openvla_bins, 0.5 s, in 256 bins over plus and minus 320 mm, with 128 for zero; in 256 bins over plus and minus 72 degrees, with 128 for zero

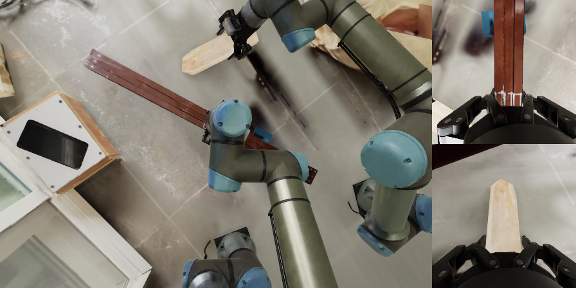R 31 -357 781, -44 11 89, -47 -87 -13, 88. L -13 -69 732, -16 -5 99, -46 89 -2, 60. Camera 796, 16 6 -99

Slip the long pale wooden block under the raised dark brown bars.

128 128 128 128 128 128 139 128 128 128 128 128 128 60
